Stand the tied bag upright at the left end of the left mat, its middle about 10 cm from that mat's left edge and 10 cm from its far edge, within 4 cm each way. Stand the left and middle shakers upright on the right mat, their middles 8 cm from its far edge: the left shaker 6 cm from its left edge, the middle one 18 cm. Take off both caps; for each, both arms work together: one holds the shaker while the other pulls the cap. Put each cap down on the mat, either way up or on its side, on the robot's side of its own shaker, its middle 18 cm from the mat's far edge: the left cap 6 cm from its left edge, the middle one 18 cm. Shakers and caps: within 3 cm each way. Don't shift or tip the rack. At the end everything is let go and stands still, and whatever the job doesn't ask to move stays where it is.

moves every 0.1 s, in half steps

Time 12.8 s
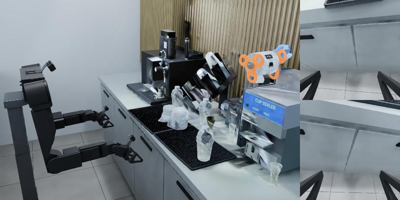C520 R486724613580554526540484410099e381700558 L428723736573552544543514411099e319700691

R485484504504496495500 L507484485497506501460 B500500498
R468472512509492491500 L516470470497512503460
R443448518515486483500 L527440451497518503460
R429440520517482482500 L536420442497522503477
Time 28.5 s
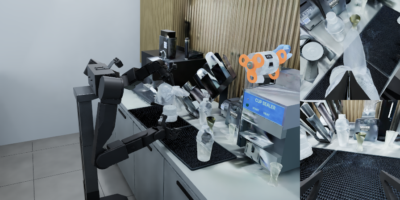C520 R540688643577506563563499423099e443697567 L539643712558576472455501410002e454642767

R542504559501506498500 L441516614e384458569
R552512576502508501500 L440514616e381444566
R560516596506506502500 L439512626507496503498
R566522602502508501500 L444504618
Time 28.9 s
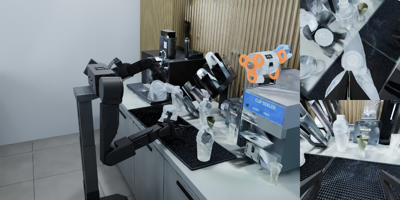C520 R549688654580504559559499420099e451701578 L528643730558576471454502411002e434635777

R572524609501508503500 L447514621499494504498
R570526615503506503500 L446530629499492508498e402460520
R569526610501508503500 L456552627500490506498e413466514
R564530606500508504500e582482583 L462576621500490506498
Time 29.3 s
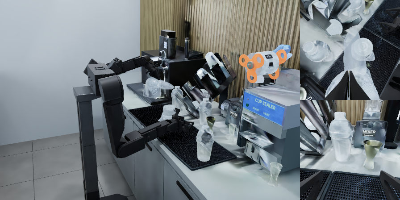C520 R564690673585502553553499415099e464702599 L518644750560574470452503412002e416628781

R553528595e578478564 L479614582498492510498
R544526586497500503500 L496630556498492510498
R534522556 L501618530497494507498
R519520550499502504500 L505608521497494507498
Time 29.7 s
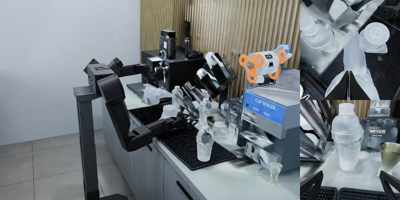C520 R574693689587502550550500413099e477698611 L516665761559575472455503411002e411631780

R509514527e532488506 L502584511498498506498
R502510516e532490489 L500570511498498506498
R498504512496494499500 L498558512500496506498
R506506496 L496556509498496506498
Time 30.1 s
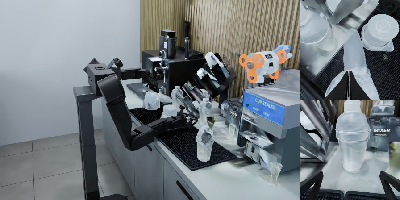C520 R574693693586503550550501414099e481697611 L517673762559575472455502411002e412635780

R506504496 L496542505498498506540
R505502498 L493534506499498508540
L495524507500498506534
L495522507500498504514
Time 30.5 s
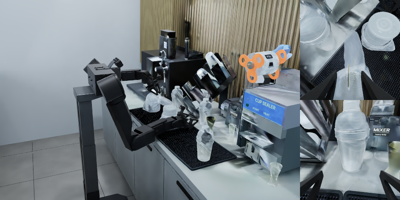C520 R574694692586503550550500413099e482697611 L517676762559575471455502411043e412636779

L495522507
L495522507500496506500
L495520502
L496514500
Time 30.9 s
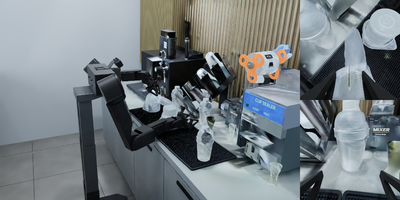C520 R575694692587503550550500413099e482696611 L517678763558576472455501410044e412636779

L497506501
L499504502
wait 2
R517502511500502500500 L494478504
R537502521 L490456505
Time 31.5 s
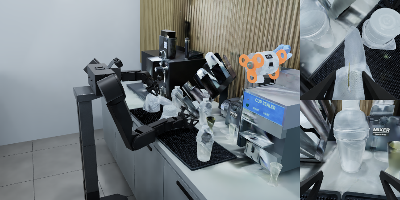C520 R577695692587503550550499413099e484695612 L516678763557577471457498410045e412636779

R560502538500504500500 L488414504
R574504546500506500500 L485382505504502495500
R570512557500504504500e581440557 L511370461505504487527
R565516555500504506500e580434554 L531382420503506486527
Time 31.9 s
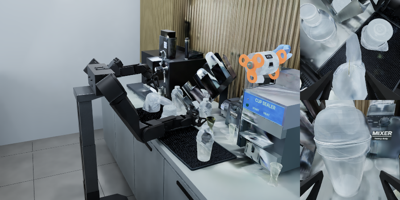C520 R592693699589501546546501411099e497687620 L515662762556578474460498408062e412631780

R547520546493500502500 L547420368501514487517
R533524532 L561448350499514487500
R508520524500500506460 L558470345498514489500
R494518515500500506460 L556470350500514489500e601548471
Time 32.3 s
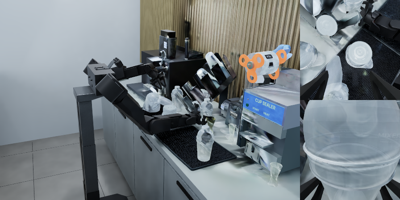C520 R600694703589502545545498411086e506678626 L525656741559575470458497409071e424637778

R489510511501498503460 L557466355501512487500e608540465
R489508511501498503460 L560462352497512486500
R490510509501500503460e507494498 L554466356498512489500
R490508509501500503460e508494497 L555466358500510489500
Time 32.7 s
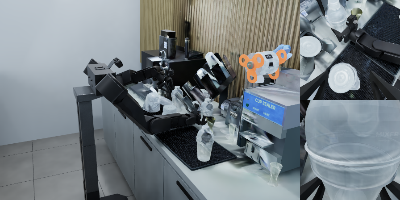C520 R599694704590502544544501410082e506678626 L539654712561572467454498411071e448645768

R489510513494494500490 L553468358500510489500
R497508497 L554466360497510490500
R500488494 L556470367497508490500
R500470496 L560474373499506491500
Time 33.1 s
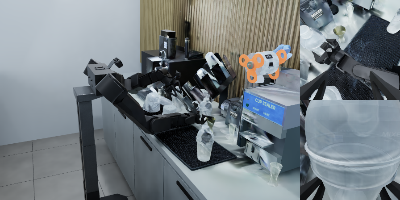C520 R598694706589504546546500411082e507677627 L548651688563569464450499413071e467648756

R498458495 L561476376498506493500e594478418
R499448497 L562476378498506493500e589472414
R501448503505498493490e518488486 L557476398500502494500
R502458507505498491490e521484489 L549480412500502496500
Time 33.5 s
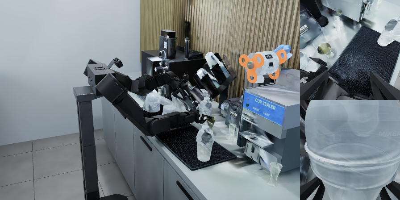C520 R597693704589507544544501410082e506679624 L559649663563566460447499415071e483646739

R503464508502498490490 L537484439
R505464508503498493490 L530482460500500496500
R505466510502498494490 L517484483
R505466508502498494490 L510484497
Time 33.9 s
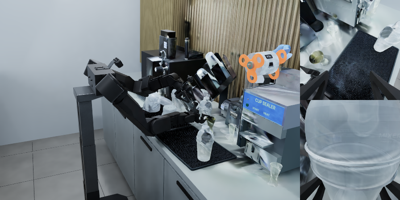C520 R597691704589506545545499411082e508678623 L564649653563565458446499416071e489644731

R506470507 L505484504
R504482501 L505484504
R500494500 L505484504
L505484504
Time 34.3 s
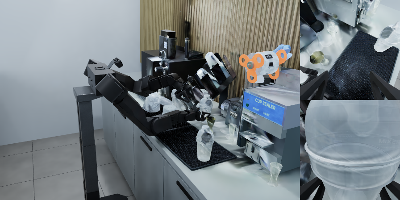C520 R598688704589503545545500411082e509677623 L564648653564565459446499416071e489644731

L503486503
L503492503
L501496503
L501496503
hold
R483502489
